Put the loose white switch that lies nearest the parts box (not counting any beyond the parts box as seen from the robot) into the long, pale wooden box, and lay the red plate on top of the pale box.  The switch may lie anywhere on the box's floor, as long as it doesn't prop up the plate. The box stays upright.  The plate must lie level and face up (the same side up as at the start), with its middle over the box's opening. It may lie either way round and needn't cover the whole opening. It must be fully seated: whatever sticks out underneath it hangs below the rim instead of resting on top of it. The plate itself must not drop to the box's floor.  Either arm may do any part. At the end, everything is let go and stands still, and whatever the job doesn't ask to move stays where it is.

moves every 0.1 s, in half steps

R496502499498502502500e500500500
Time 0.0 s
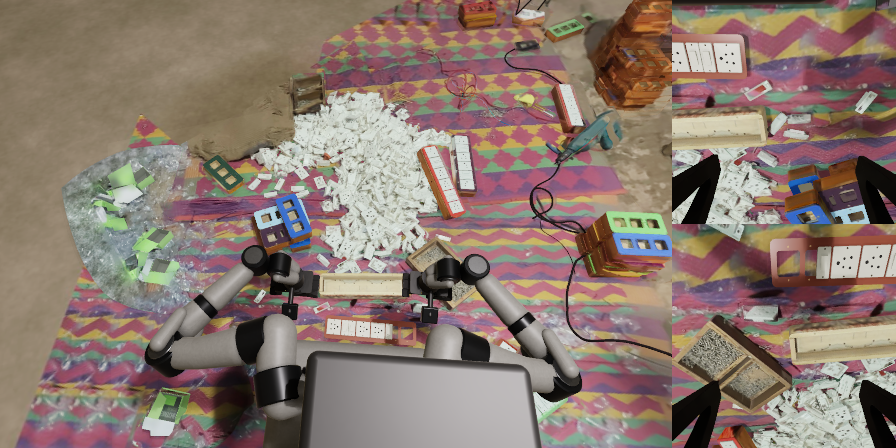C560 R565790357499600503400499509089e619733290 L473792359500600501400500507089e409735303

R483506492493508511500e500498500
R465514482485518522500e502496498
R453520476476530533500e501494496
R447524477471540540500e501492494
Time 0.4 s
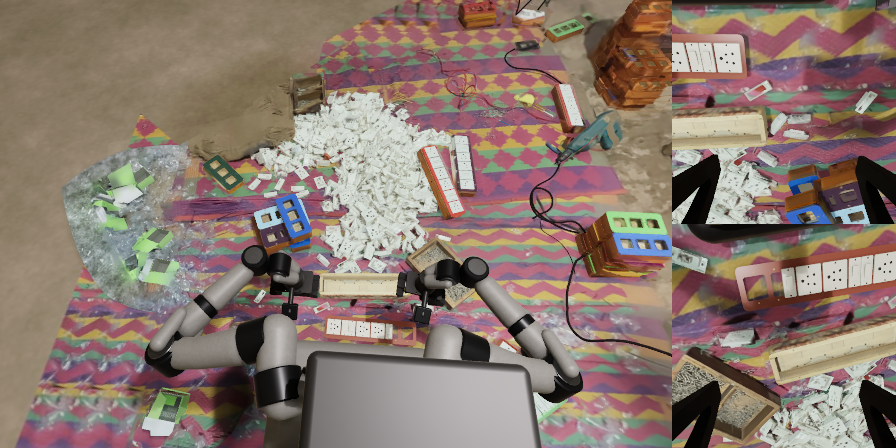C560 R557793354481598494404483524089e619733290 L473792359500600501400500507089e409735303

R443526481467548543500e503492494
R448532487465558543500e503490492
R460536501465570541500e503488490
R479548511464578535500e503486490
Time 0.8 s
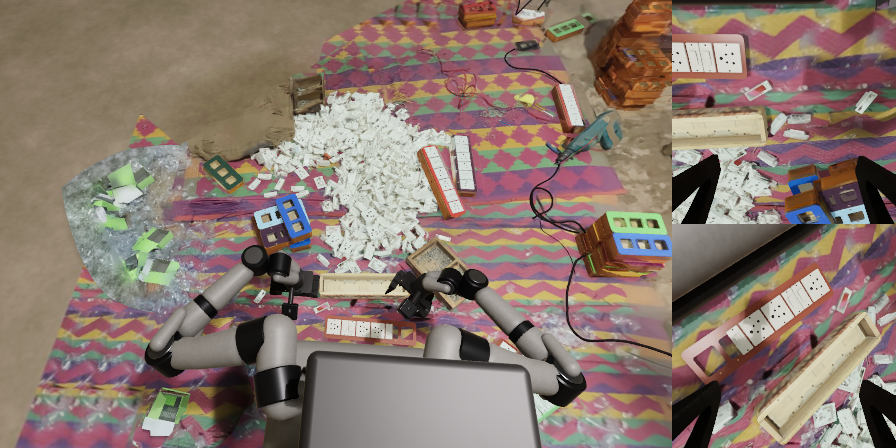C560 R547797353451586488427467560089e619731289 L473792359500600501400500507089e409735303

R504564516463584525500e503486490
R532580516466588514500e502486488
R560596508468590502500e502484488
R587612489469588492500e502484488
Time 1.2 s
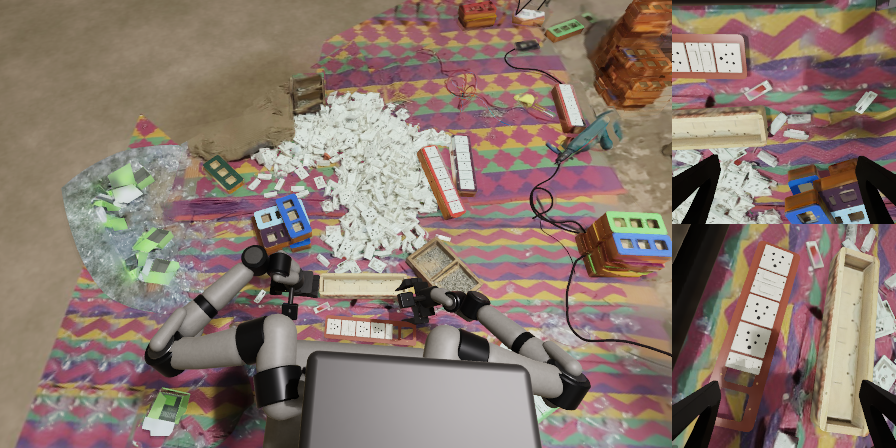C560 R553815356437577508489481598089e620729286 L473792359500600501400500507089e409735303

R607616468469582482500e502484488
R622612448470574472500e501484490
R626602427471564465500e501486490
R624588414473554463500e501486492
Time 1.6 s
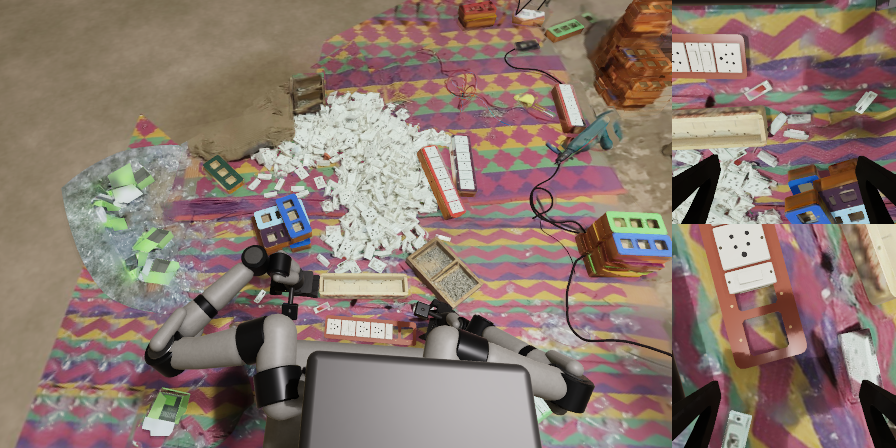C560 R576837346460590519537497593089e620726284 L473792359500600501400500507089e409735303

R613570409475544465500e501488492
R596550415480532470500e501488494
R573530438487522475500e501490496
R545518454490514485500e500494498
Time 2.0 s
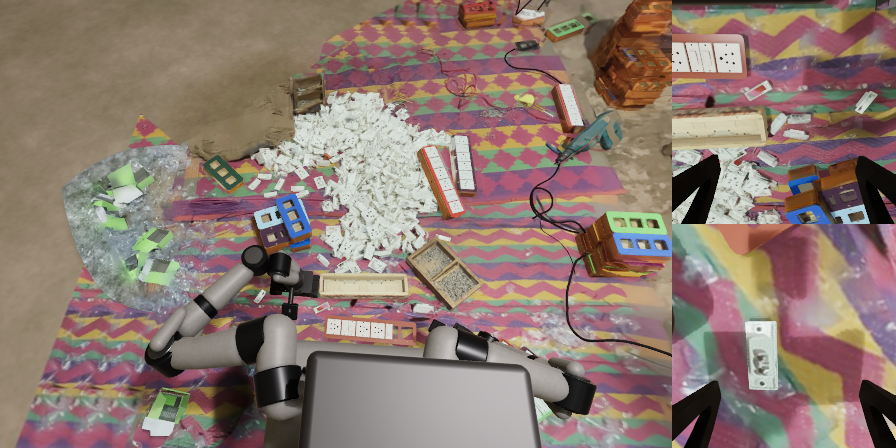C560 R592846332479597514555499584089e620725283 L473792359500600501400500507089e409735303

R520504483495506493500e500496500
R507500493
R503502494
R501502494
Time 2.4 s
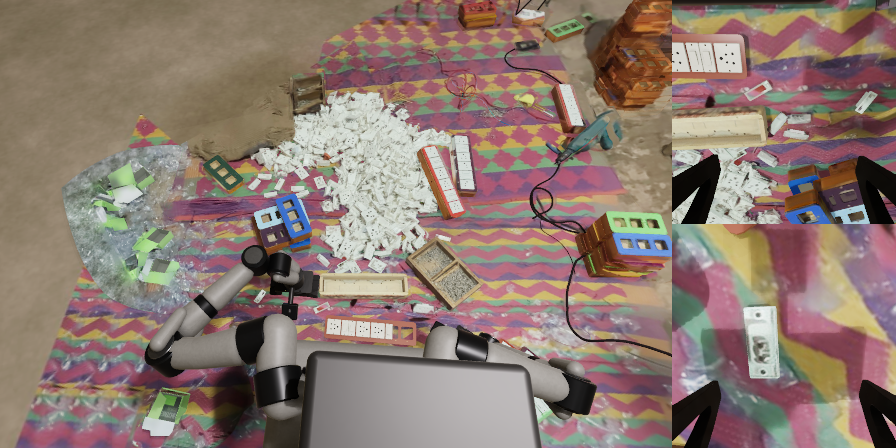C560 R594847330482598513557499583089e620725283 L473792359500600501400500507089e409735303

R501500494
R501500496
hold
hold
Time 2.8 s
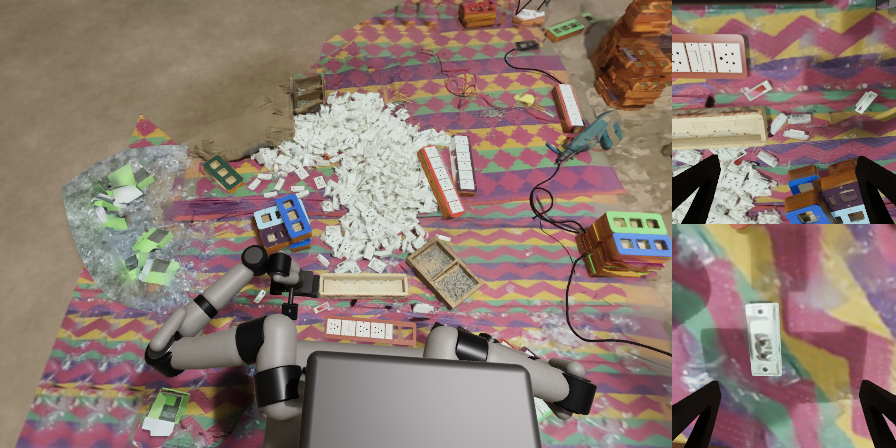C560 R594847330483598512557500582089e620725283 L473792359500600501400500507089e409735303

hold
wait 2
R493510495505498505460
R485518492507498511460
R479526491510498515470
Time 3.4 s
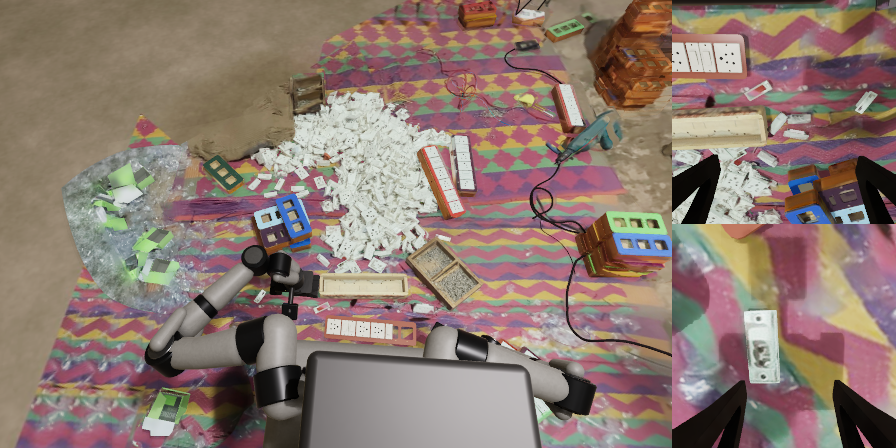C560 R593848330479596516557499582050e620726282 L473792359500600501400500507089e409735303

R480530484508498515491
R479526491510498515500
R486516500507498509500
R493512507
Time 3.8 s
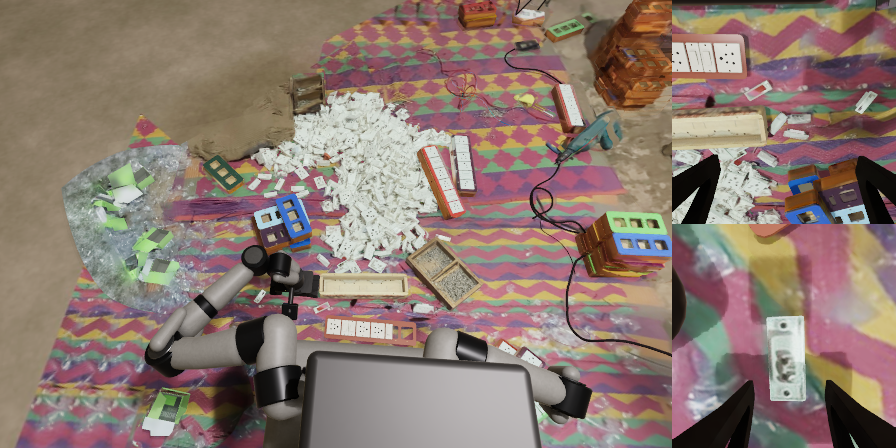C560 R590853327472594519556500583045e620729281 L473792359500600501400500507089e409735303

R491512509
R491514507502498504500
R492514503
R493512505
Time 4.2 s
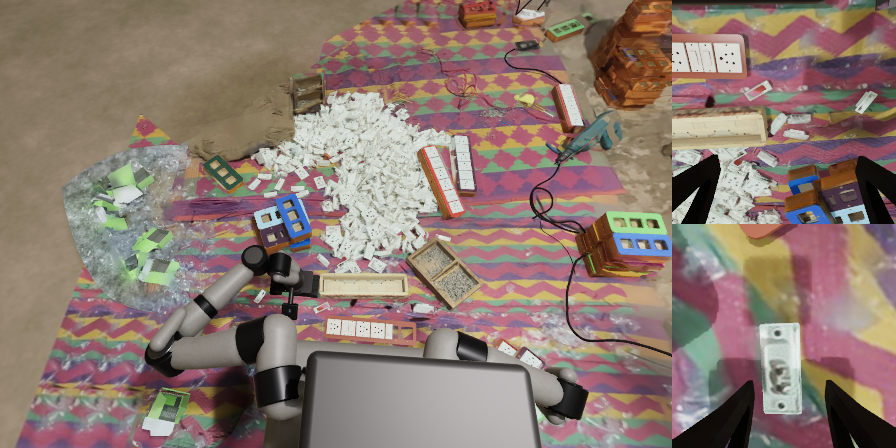C560 R590855328472594521556499583045e619732281 L473792359500600501400500507089e409735303

R491510505502498504500
R490512503
R492510501
R492506503
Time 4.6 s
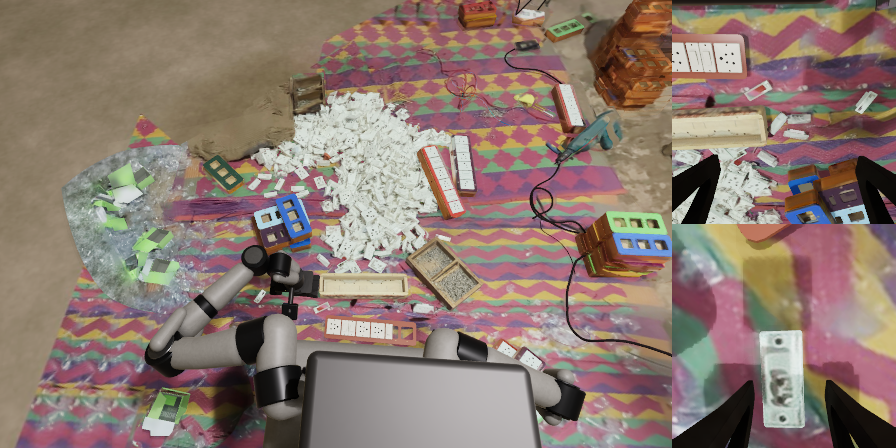C560 R589857329471593521556499583045e619734281 L473792359500600501400500507089e409735303

R496502502
hold
hold
hold
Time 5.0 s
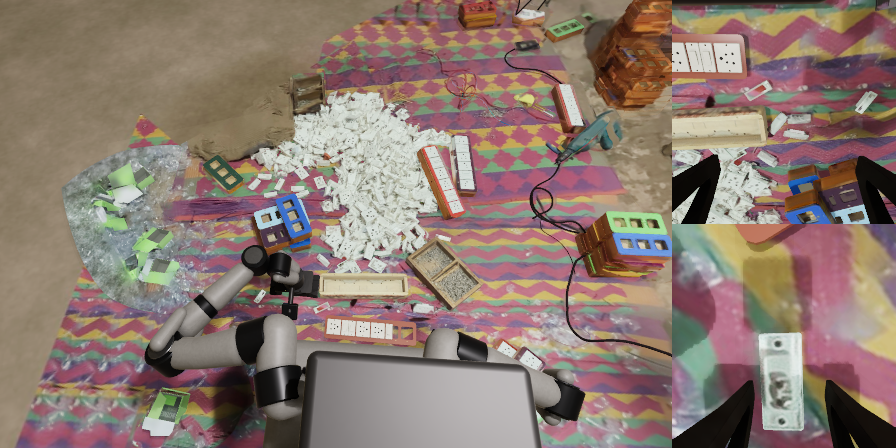C560 R589857329470593521556499583045e619734281 L473792359500600501400500507089e409735303

hold
hold
hold
R498500500500498502470
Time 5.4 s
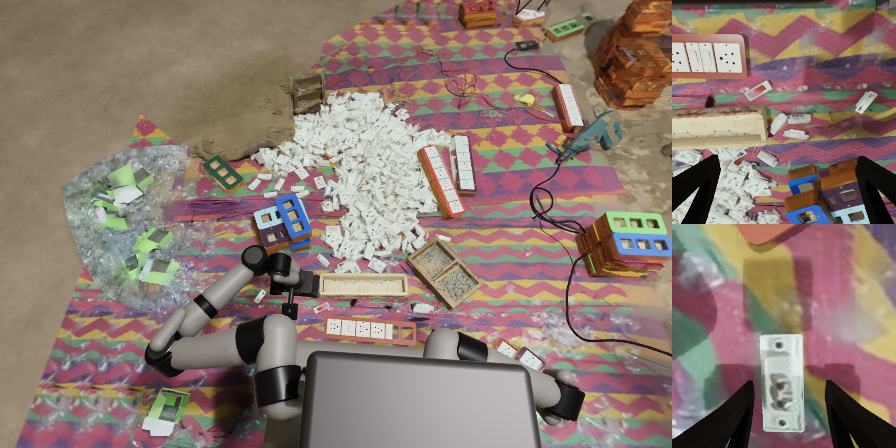C560 R588857329470593521556499583040e619734281 L473792359500600501400500507089e409735303

R498500500500498502470
R500500500500500500481
R500500500500500500493
R500500500500500500493
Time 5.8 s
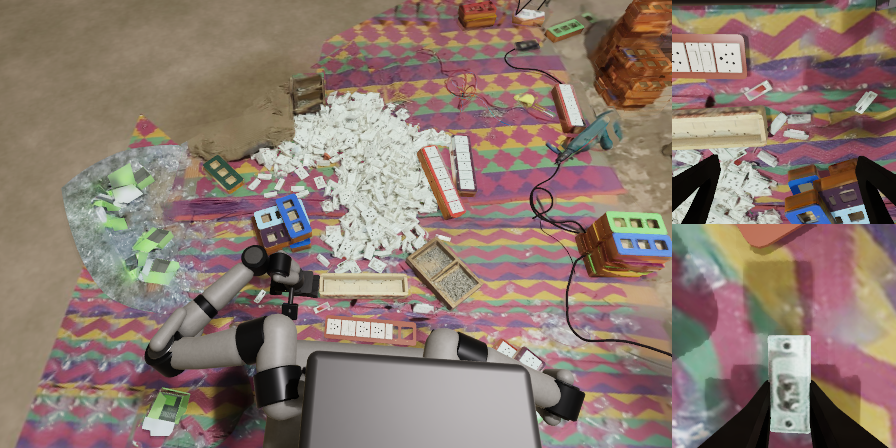C560 R588857329469593521555499583023e619733281 L473792359500600501400500507089e409735303

R500500500500500500493
R502456504
R505412509
R514386528502486498490
R531386554503474494490
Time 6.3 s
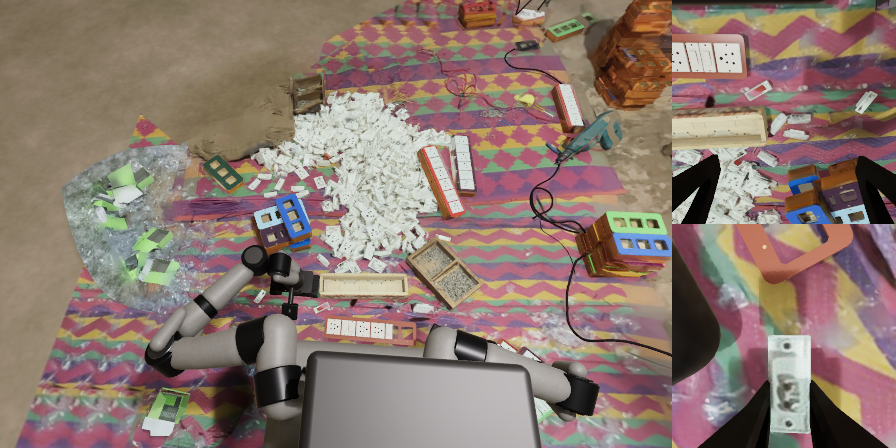C560 R587842331466592519550501587023e620722282 L473792359500600501400500507089e409735303

R521430536501480496490
R510472517502492498490
R503500496
R499502490
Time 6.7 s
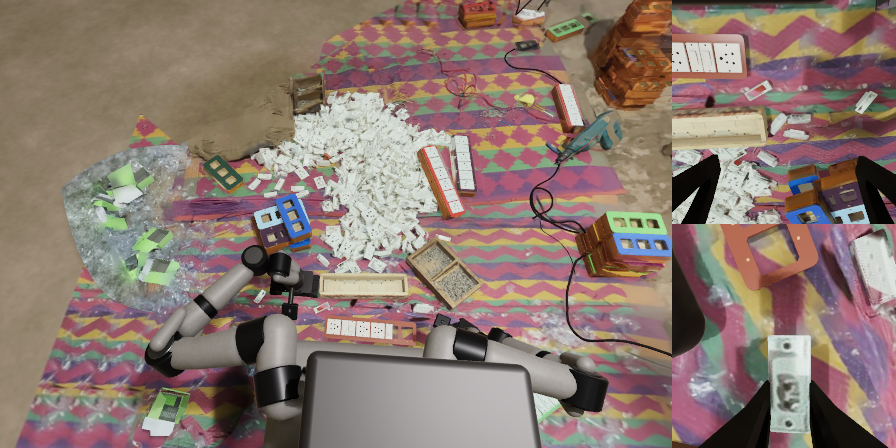C560 R590835336467593519545498589023e621715283 L473792359500600501400500507089e409735303

R499502494
R499502494
R499500496
R501500496
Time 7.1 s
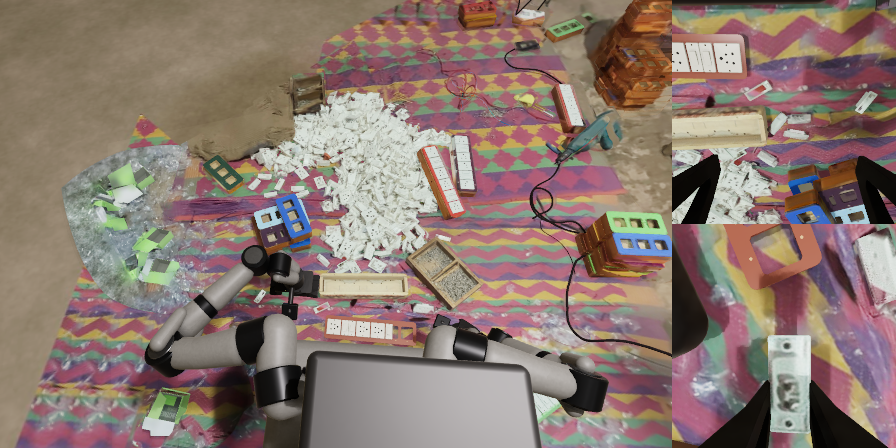C560 R589835336467593518545499590023e621715283 L473792359500600501400500507089e409735303

hold
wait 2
R497502506e500504500
R491508521502496502490e499518504
R483516542502490504490e497538508
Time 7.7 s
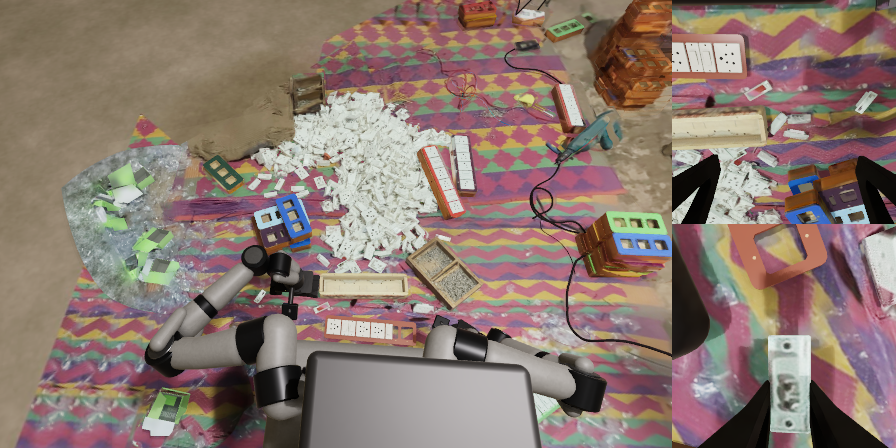C560 R589837336466593516542500591023e620718284 L473792359500600501400500507089e409735303

R468520569504484503490e494556515
R458518594506480503490e489570526
R446516614509478505490e481578539
R437514623506478503490e470580552
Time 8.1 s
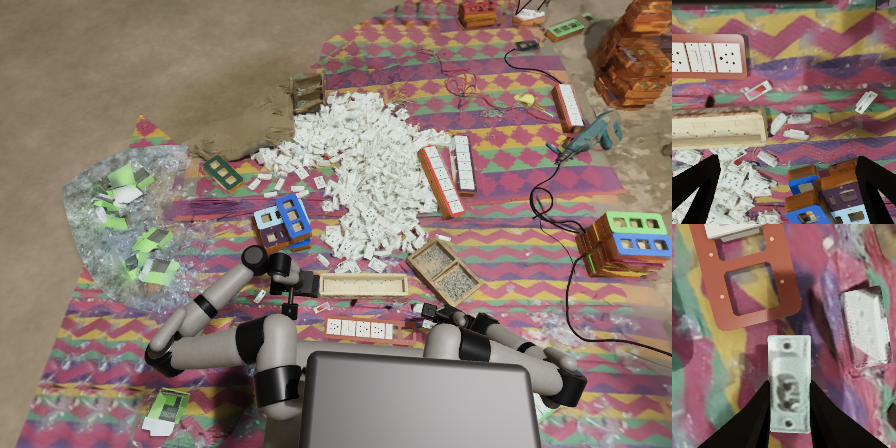C560 R581842351462592512529500596023e618731289 L473792359500600501400500507089e409735303

R424508629504476501490e460578566
R410498629504476501490e451570575
R405488625504476501490e443558578
R408480617502478500490e441546578
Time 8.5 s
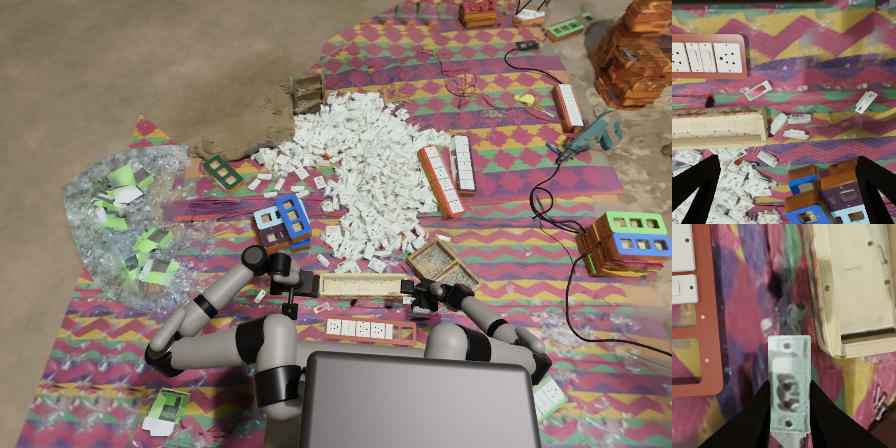C560 R566843373460592505511500599023e609743302 L473792359500600501400500507089e409735303

R410476600500480498490e441534574
R420470587502484498490e446522563
R438472566502488498490e458512550
R465480543e474504530
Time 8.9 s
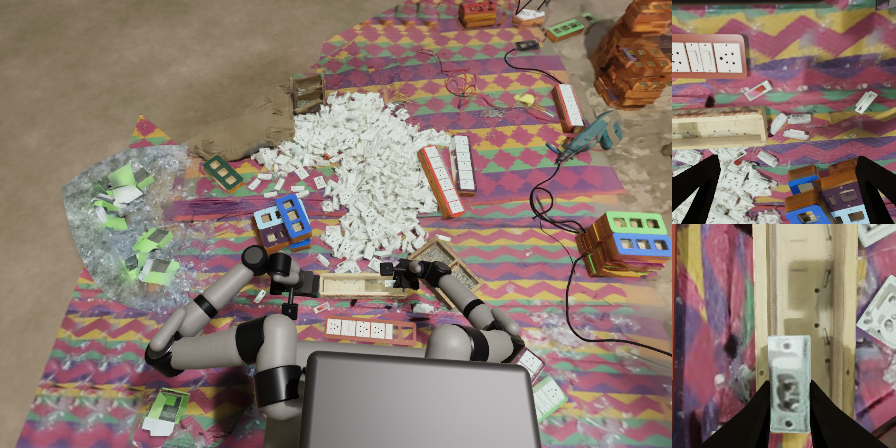C560 R552840386461592500500500600023e600748313 L473792359500600501400500507089e409735303

R489490522e488500514
R501496510
R505498507
R505498505
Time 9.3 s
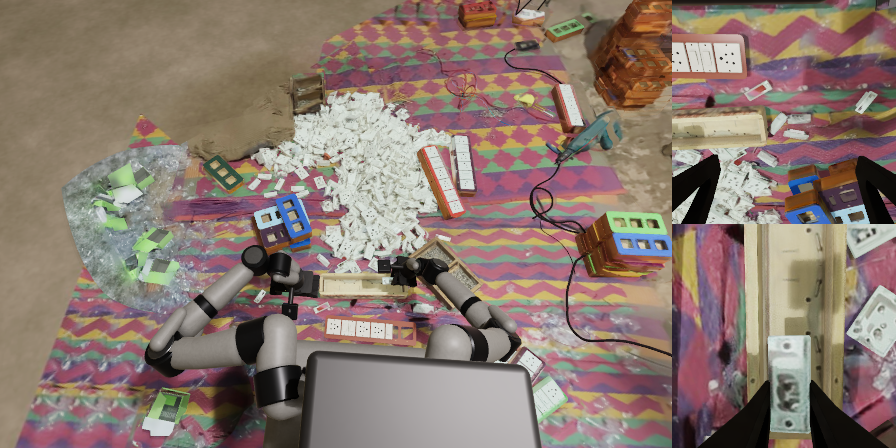C560 R550839388462592500499500600023e598748314 L473792359500600501400500507089e409735303

R505498505
R503496506
R503496506
R502498504
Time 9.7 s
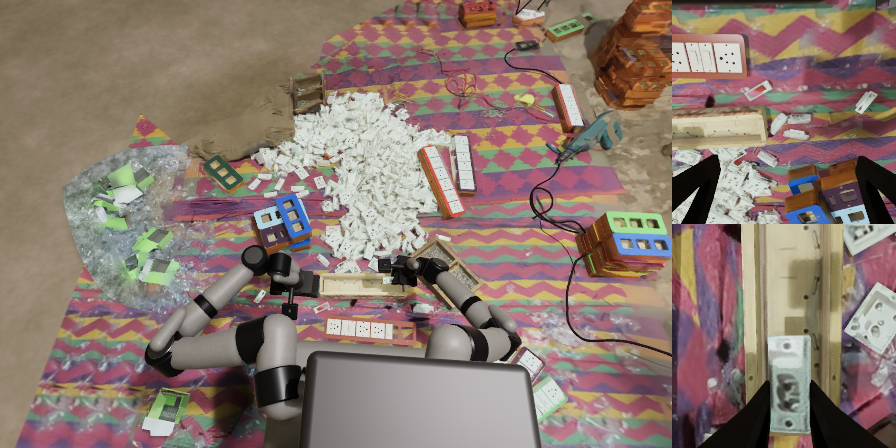C560 R551839388462592500500500600023e598748314 L473792359500600501400500507089e409735303

hold
hold
hold
R500512500
R500524500
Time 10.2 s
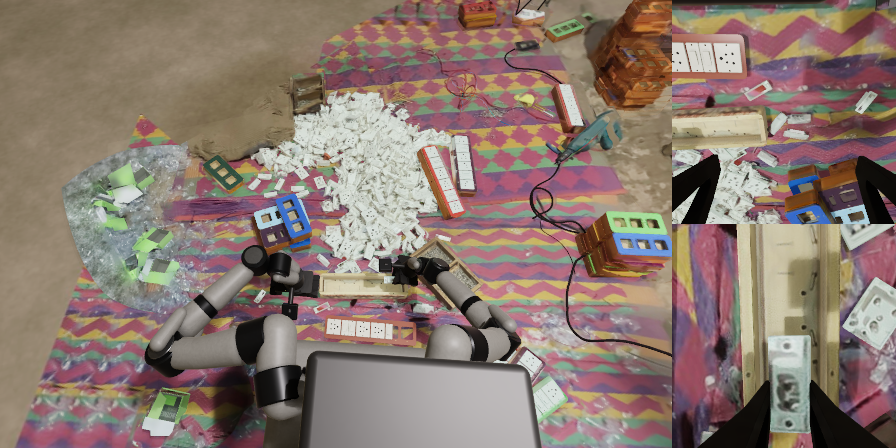C560 R552839389462593500501500600023e598748315 L473792359500600501400500507089e409735303

R496538502
R488544502
R486532498
R488528498
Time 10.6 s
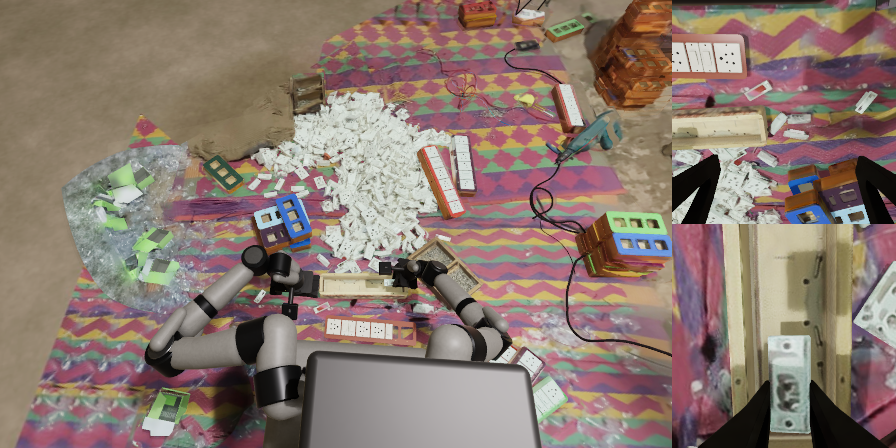C560 R552847389463593500501501600023e594752316 L473792359500600501400500507089e409735303

R492528503
R493528505
R490518499
R488516500
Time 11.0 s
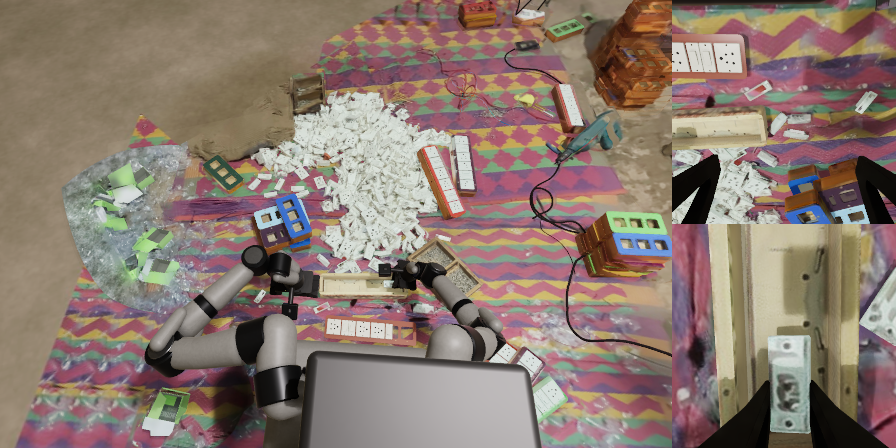C560 R553851389463593500501500600023e592754317 L473792359500600501400500507089e409735303

R492514503
R492514503
R492514499
R490512501
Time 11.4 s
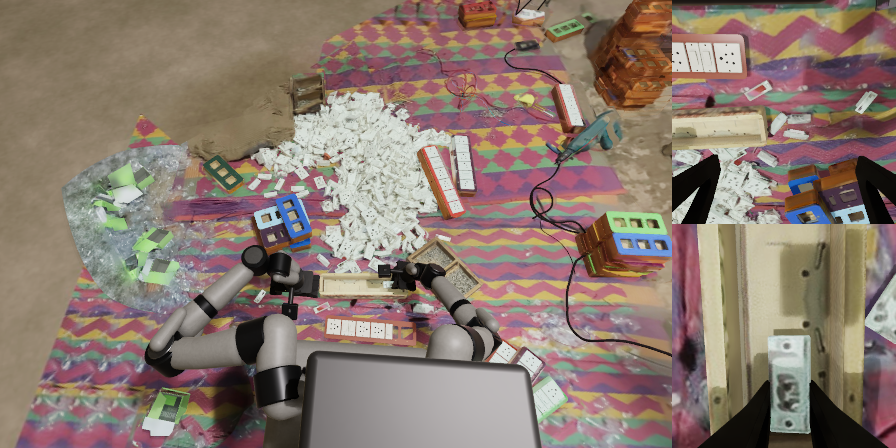C560 R553853390463593500501500600023e590755317 L473792359500600501400500507089e409735303

R492512501
R492512501
R492510501
R492506501
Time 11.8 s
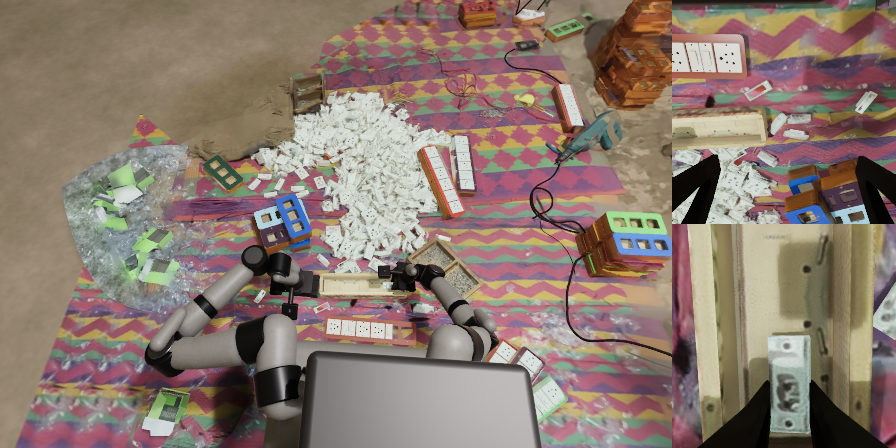C560 R553855390463593500501500600023e589756318 L473792359500600501400500507089e409735303

R490502501
R492500501
R492500501
R494500501
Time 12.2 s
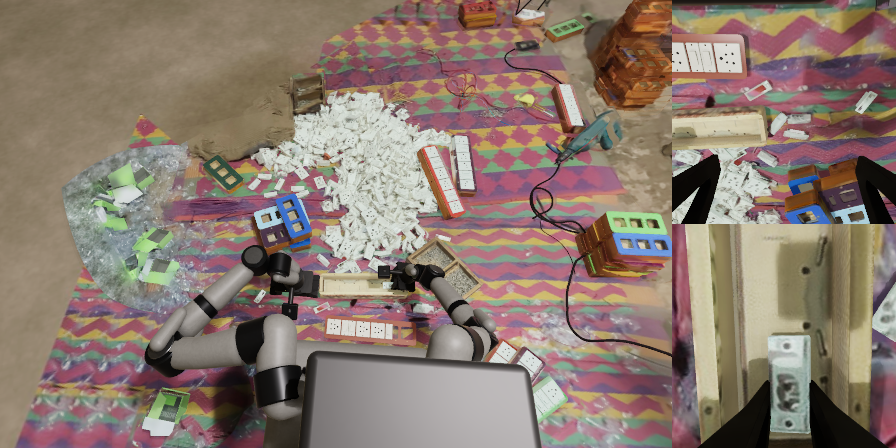C560 R552855390463593500501500600023e588757318 L473792359500600501400500507089e409735303

R494500501
R496500501
hold
hold
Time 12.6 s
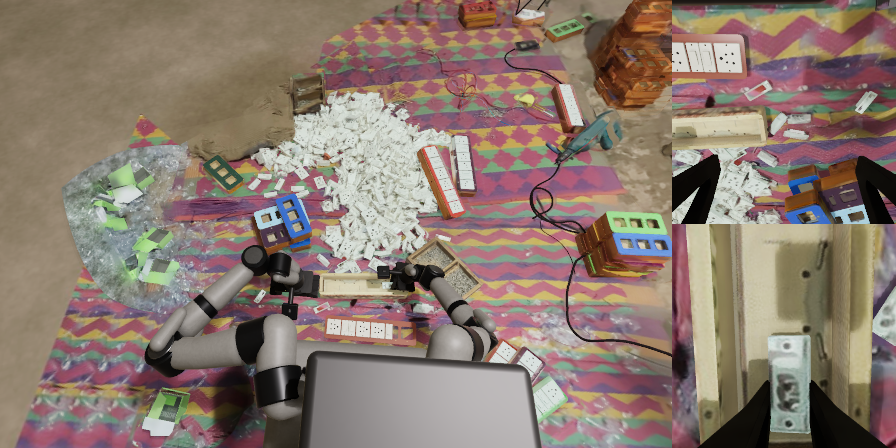C560 R552855390463593501501500600023e588757318 L473792359500600501400500507089e409735303

hold
R500500500500500500514
R500500500500500500510
R500500500500500500507
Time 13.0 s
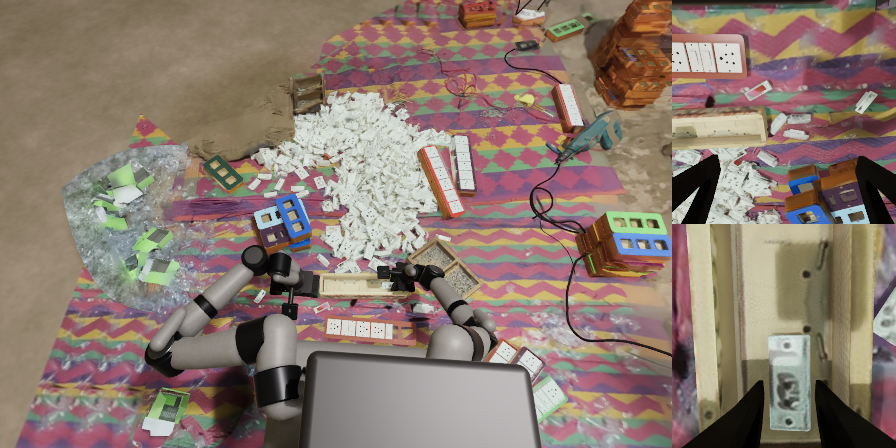C560 R552855390463593501501500600032e589756317 L473792359500600501400500507089e409735303

hold
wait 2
R500456500
R500412500
R503410492
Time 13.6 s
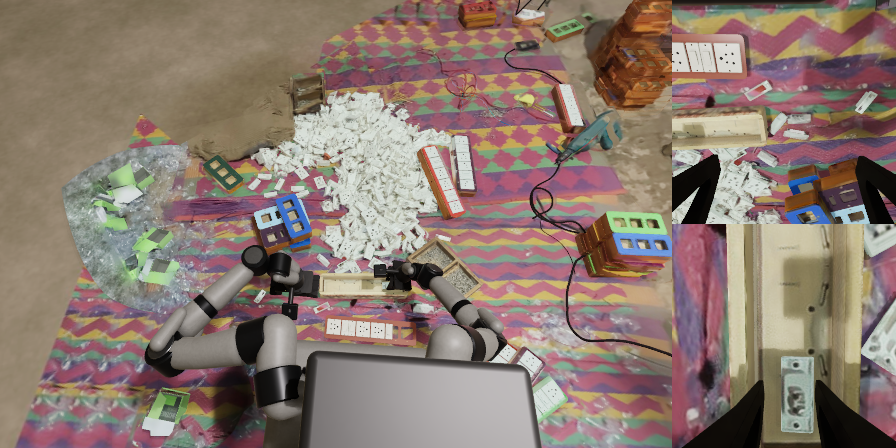C560 R548846389460592501499498600032e593753315 L473792359500600501400500507089e409735303

R517426490499504494500
R504444467498506496500
R488446455496504499500
R500468472
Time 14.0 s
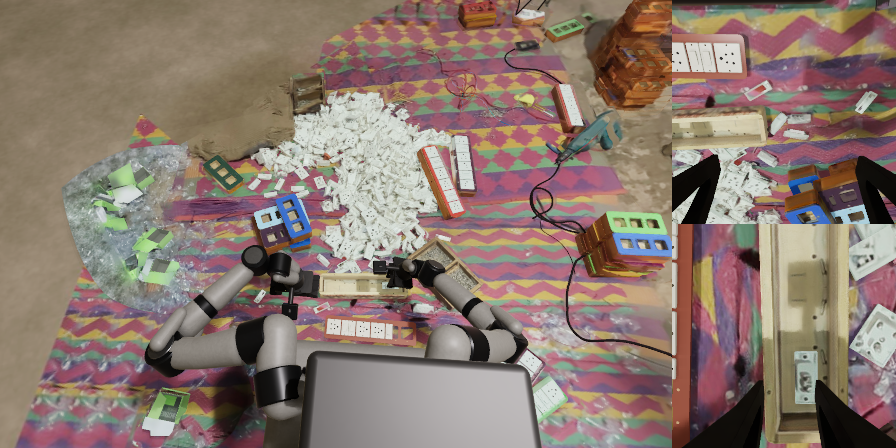C560 R546834385461592502501499600032e601746313 L473792359500600501400500507089e409735303

R513492490
R516500502
R512502500
R512500500
R512500500
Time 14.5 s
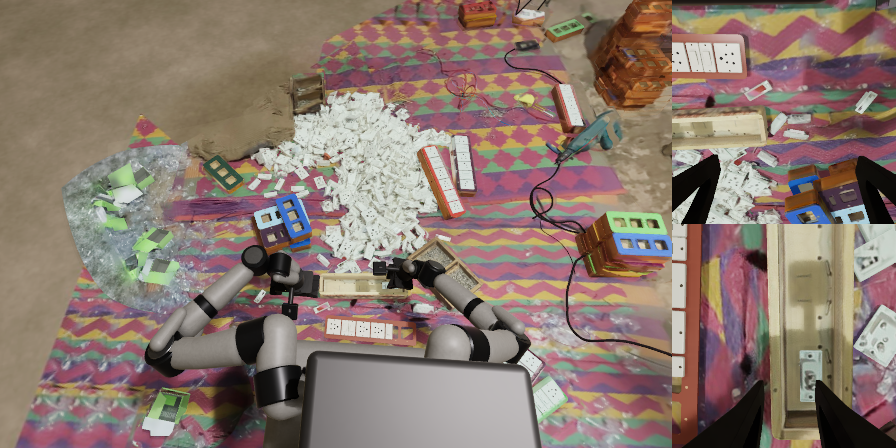C560 R546833383462592501501499600032e602745312 L473792359500600501400500507089e409735303

R510500501
R504500501
hold
hold
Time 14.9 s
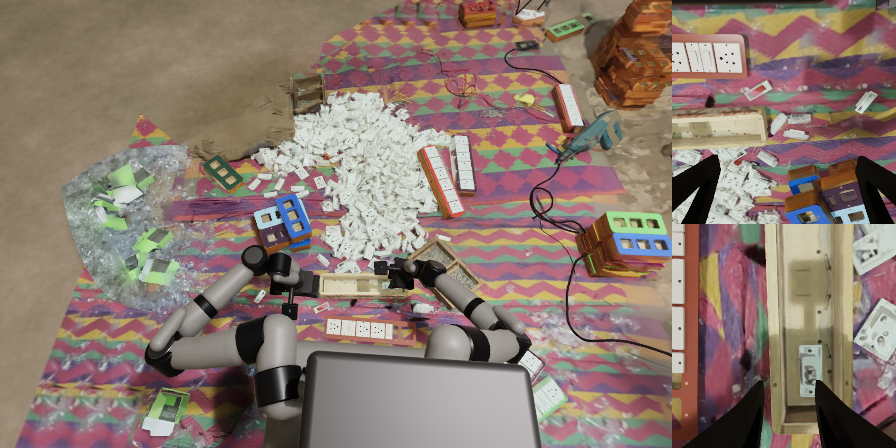C560 R547833384462593501502500600032e602745312 L473792359500600501400500507089e409735303

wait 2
R496506497500502498500e498502500
R486518482497502494500e492508501
R467534464495502491500e486518502
R445546445492502487500e476526505
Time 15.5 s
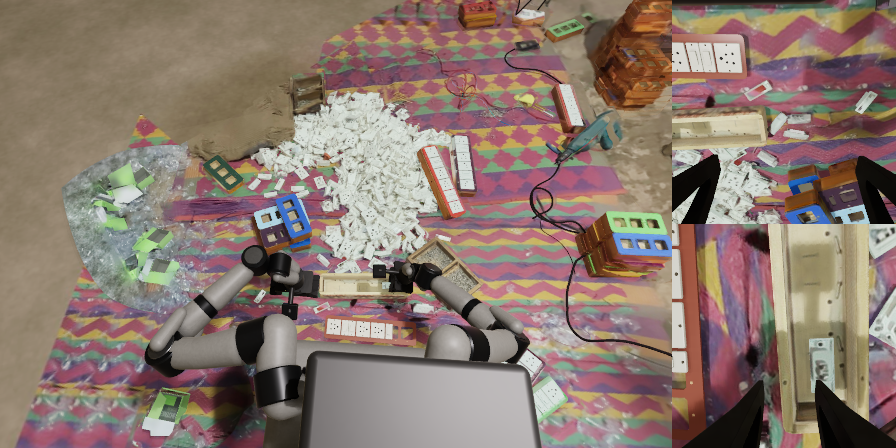C560 R547837380469595500506502600032e601746312 L473792359500600501400500507089e409735303

R431548432494502485500e469532506
R429550418493500481500e466536504
R433542418497500478500e464538503
R434530422501498478500e462536503
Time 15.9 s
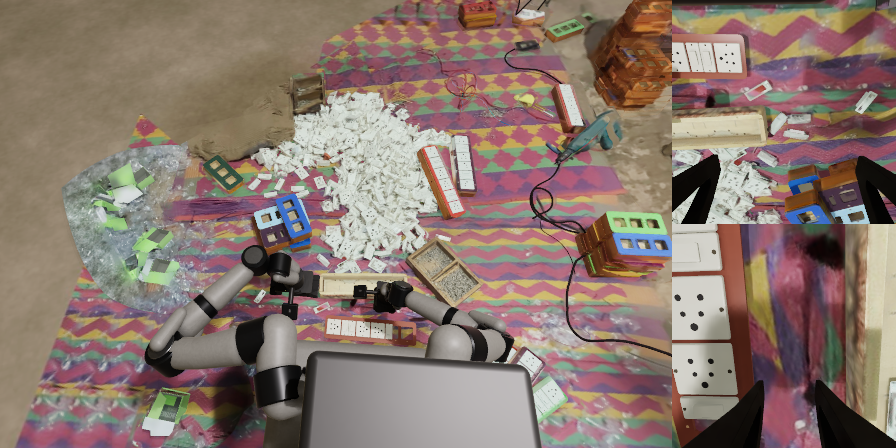C560 R536847365485599497509504599032e594752313 L473792359500600501400500507089e409735303

R438518425503498479500e462532503
R447508432504498481500e466528502
R457500445506498485500e470524500
R465494460507496489500e478518499
